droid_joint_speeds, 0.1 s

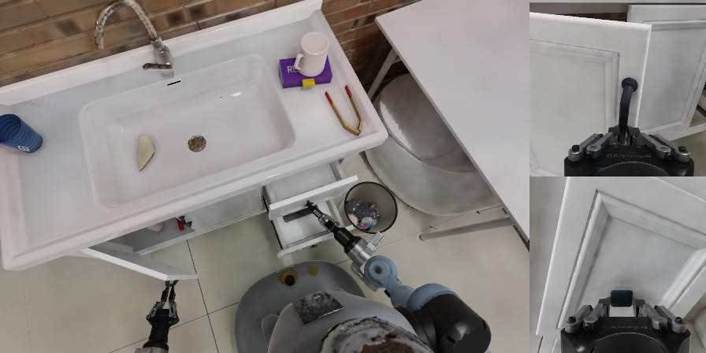R joints -107 70 28 121 79 -5 -14, 342 -144 346, 91 39 -16, -1 -36 -93, 31. L joints 122 -68 -69 -118 -29 3 37, 260 373 322, 82 -30 -49, -34 -94 1, 12. Camera 201 73 1339, 28 -10 -95, -34 -94 0

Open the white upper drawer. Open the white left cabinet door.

[-0.23, 0.00, 0.01, 0.04, -0.05, 0.08, -0.16, 1.00, 0.13, -0.04, -0.26, 0.27, -0.11, -0.27, 0.39, 1.00]
